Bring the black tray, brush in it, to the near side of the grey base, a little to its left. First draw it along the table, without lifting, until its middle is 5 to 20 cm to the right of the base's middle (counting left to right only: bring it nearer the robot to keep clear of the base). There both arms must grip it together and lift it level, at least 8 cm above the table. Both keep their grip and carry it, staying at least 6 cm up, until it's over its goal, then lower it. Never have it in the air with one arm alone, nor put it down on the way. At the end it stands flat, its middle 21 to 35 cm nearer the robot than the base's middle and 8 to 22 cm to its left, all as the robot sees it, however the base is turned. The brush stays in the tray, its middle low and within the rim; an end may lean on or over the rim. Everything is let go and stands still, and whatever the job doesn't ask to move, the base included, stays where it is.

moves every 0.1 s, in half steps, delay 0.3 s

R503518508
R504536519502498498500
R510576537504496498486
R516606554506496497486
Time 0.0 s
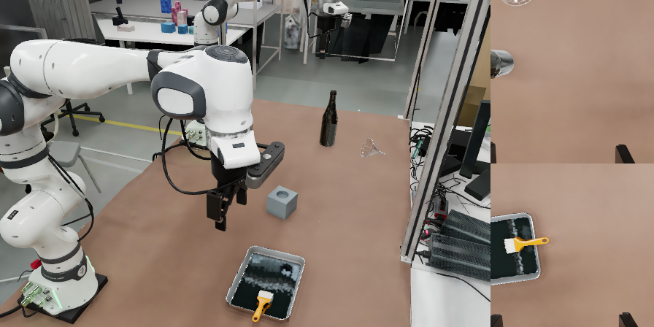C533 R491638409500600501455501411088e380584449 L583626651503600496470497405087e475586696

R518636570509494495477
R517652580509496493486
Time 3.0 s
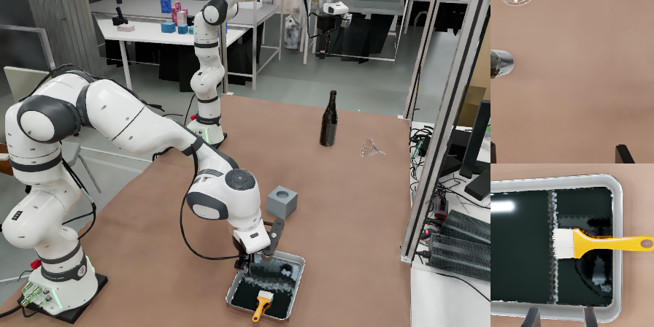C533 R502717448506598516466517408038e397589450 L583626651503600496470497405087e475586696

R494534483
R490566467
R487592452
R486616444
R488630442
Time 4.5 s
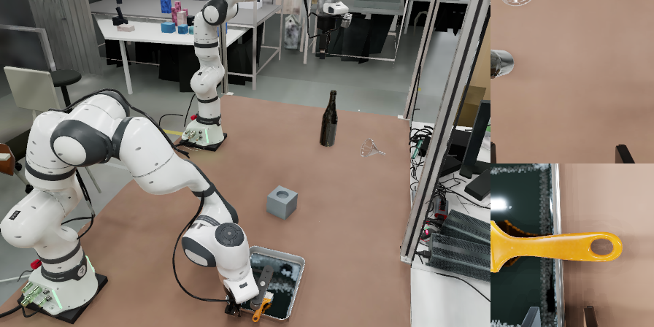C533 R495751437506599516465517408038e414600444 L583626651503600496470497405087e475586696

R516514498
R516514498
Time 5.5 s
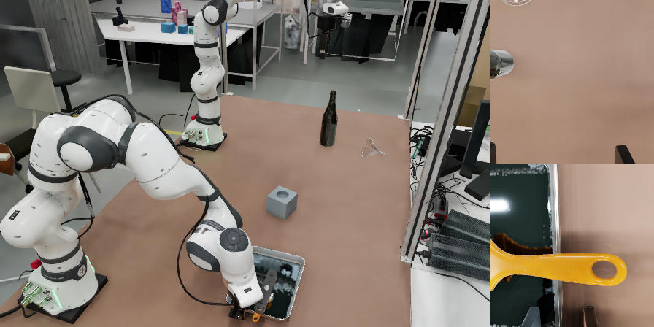C533 R498754436506598516466517408038e417603443 L583626651503600496470497405087e475586696

R496496502
R496496502
R496496502
R496496502
R496496500
R496496500
R496496500
R496496500
R496496502
R496498502
R496498502
R496500502
hold
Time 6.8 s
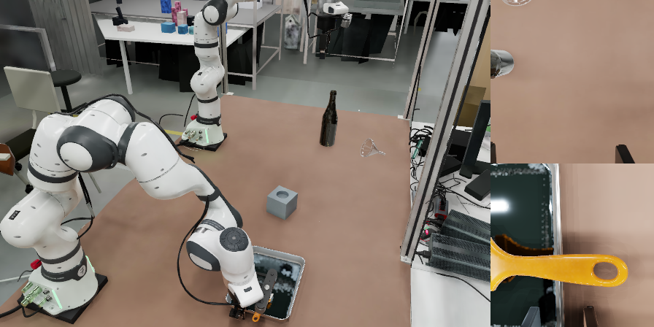C533 R498754437506598516466517408038e417602443 L583626651503600496470497405087e475586696

hold
hold
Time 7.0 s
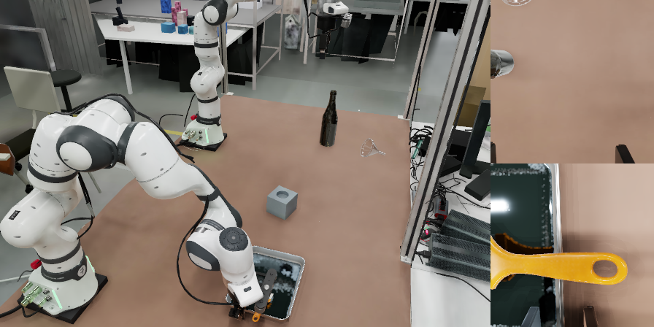C533 R498753437506598516466517408038e417602443 L583626651503600496470497405087e475586696

hold
hold
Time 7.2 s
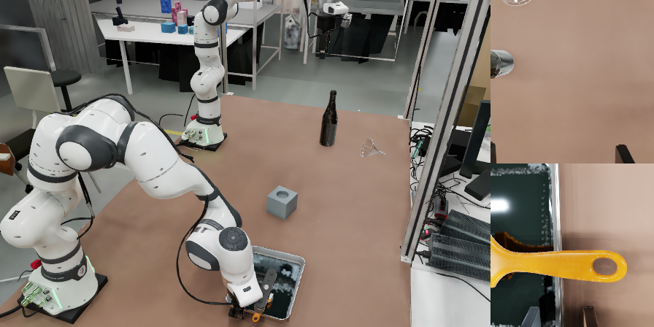C533 R497753437506598516466517408038e417602443 L583626651503600496470497405087e475586696

R500500500500500500463
R500500500500500500463
R500500500500500500466
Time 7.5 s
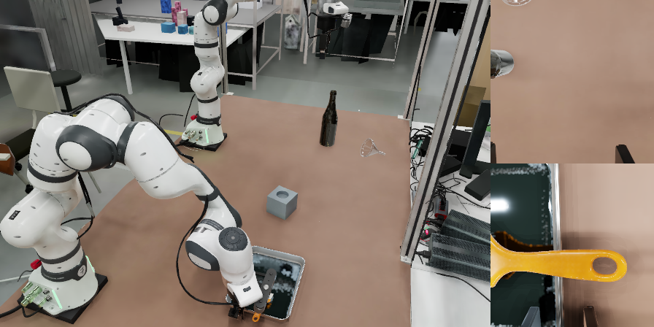C533 R497753437506598516466517408038e417602443 L583626651503600496470497405087e475586696

R500500500500500500475
R500500500500500500484
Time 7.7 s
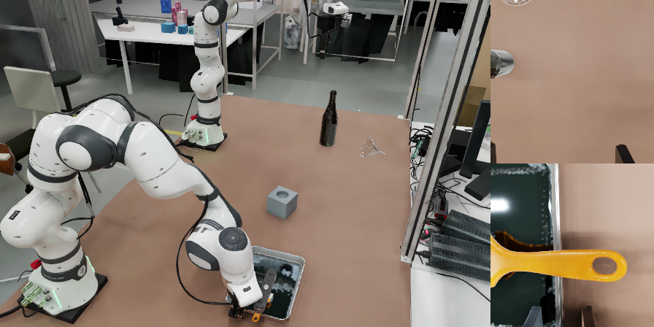C533 R497753437506598516466517408030e417602443 L583626651503600496470497405087e475586696

R500500500500500500492
R500500500500500500492
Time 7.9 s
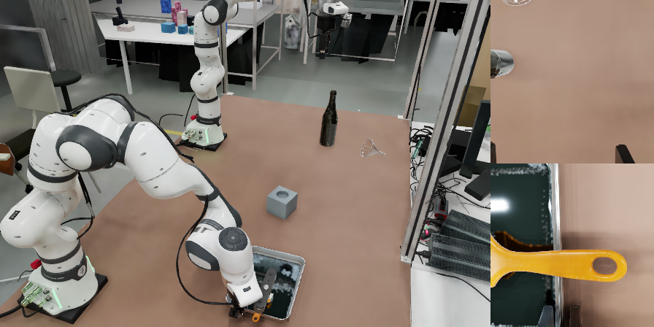C533 R497753437506598516466517408013e417602443 L583626651503600496470497405087e475586696

R500500500500500500492
hold
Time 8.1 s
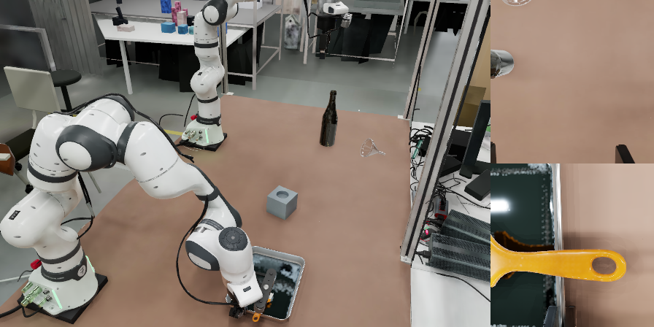C533 R497753437506598516466517408009e417602443 L583626651502600496470497405087e475586696

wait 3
R493494509 L491510493
R486488519 L481520486
R470488539 L461540470498500500494
R458490554 L442556455498500500494
R442494574 L418574439496498500489
R432498587 L399588431494498499494
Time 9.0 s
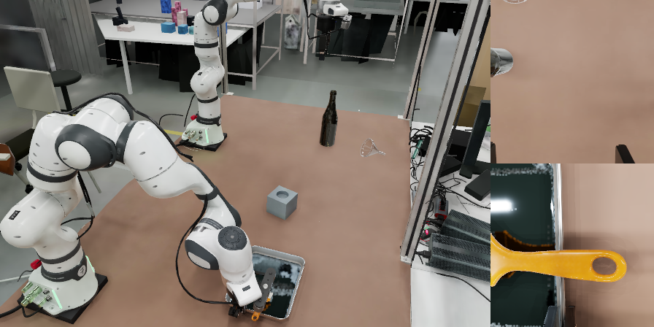C533 R497753438506598517466518408009e416601443 L582628650502600496469497405087e474586696

R423500600 L383602425494498499489
R416498607 L374610424494498499494
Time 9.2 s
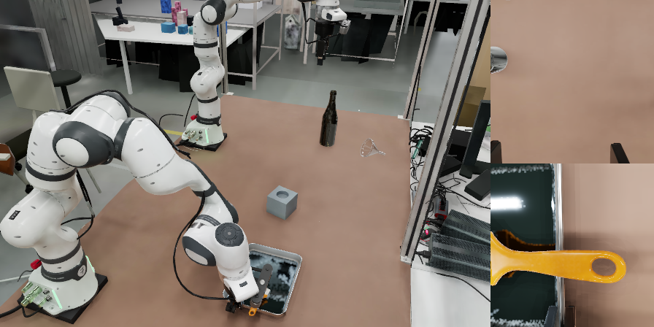C533 R494752442506598518466519408009e414600444 L580633647501600496469497405081e472586696

R415498611 L369616425494496499488
R415496613 L369618425492496497493
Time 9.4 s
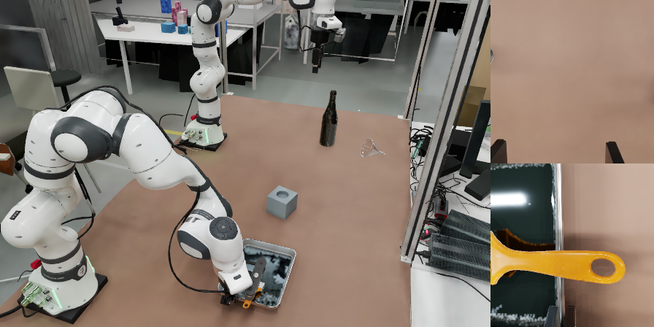C533 R489752448505598518467519408008e412598447 L574639641500600495468495405075e468585696

R417496614 L371616428492496497488
R419496614496500498493 L373616430492496497494
